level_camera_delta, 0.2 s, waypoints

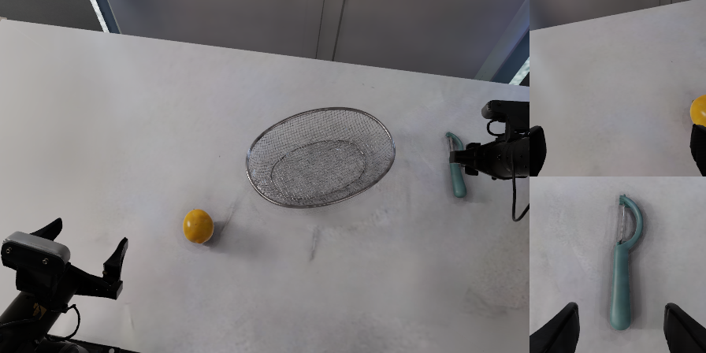R 398 622 393, 3 88 48, 100 0 -6, 57. L -269 577 227, 17 39 90, 95 16 -25, 100. Camera 732, 0 86 50, 100 0 0

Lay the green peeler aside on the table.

R501504502500500500499
